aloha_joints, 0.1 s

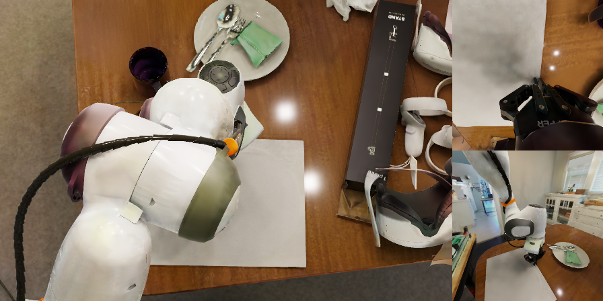R joints -30 36 6 -129 -15 166 78, 484 -186 15, 0 0 -100, 100 1 0, 10. Camera 15 -216 1390, 31 1 -95, 4 -100 0
[-0.516, 0.634, 0.112, -2.244, -0.255, 2.897, 1.358, 0.12]

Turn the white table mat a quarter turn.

[-0.506, 0.638, 0.113, -2.222, -0.242, 2.880, 1.373, 0.40]
